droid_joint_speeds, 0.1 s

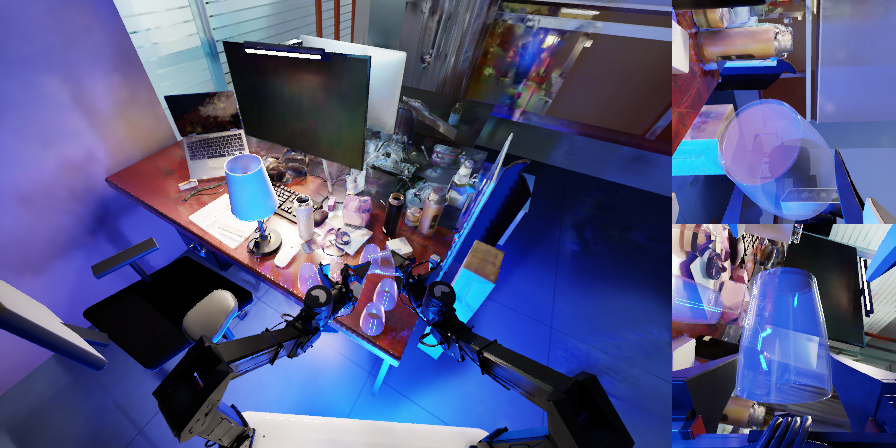R joints 29 85 44 38 3 76, 410 -80 213, 89 44 -8, -3 23 97, 74. L joints -38 89 43 45 2 -85, 368 3 208, 76 -64 -3, -2 -7 100, 87. Camera -52 56 846, 69 4 -73, 6 -100 0

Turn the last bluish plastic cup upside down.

[0.07, 0.05, -0.13, 0.35, 0.13, 0.46, 0.43, 0.01, -0.02, -0.03, 0.09, 0.01, -0.15, 0.01]
